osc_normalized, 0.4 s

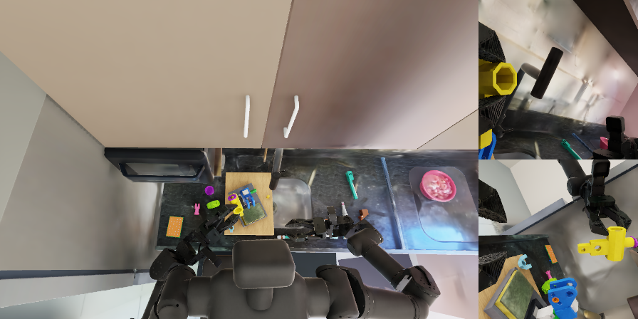R 226 -165 171, -5 98 -20, 90 -4 -44, 39. L 294 57 315, 66 -75 -2, -36 -30 -88, 40. Camera 77 58 1347, 39 -1 -92, 0 -100 1

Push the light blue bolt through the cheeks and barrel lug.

[0.073, -0.186, -0.129, -0.126, -0.008, 0.234, 0.20, 0.195, -0.219, 0.020, 0.244, -0.273, 0.044, 1.00]
